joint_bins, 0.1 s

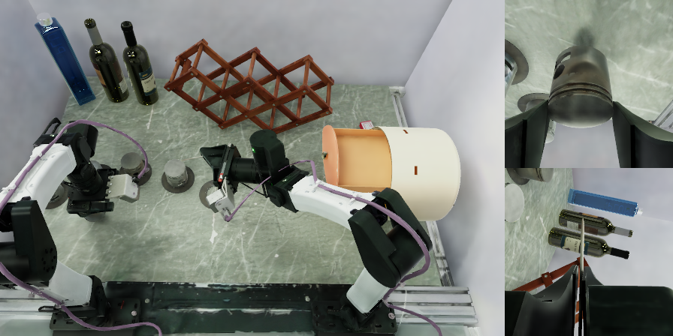R joints 40 96 55 21 -37 -106, 333 63 206, 21 94 -27, 0 28 96, 2. L joints 4 88 62 -65 -1 90, 253 360 92, -1 -1 -100, -100 -7 1, 57. Camera -150 -23 944, 52 -3 -85, 0 -100 4

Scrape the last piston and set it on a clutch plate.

128 128 128 128 128 128 0 124 128 135 122 131 126 48
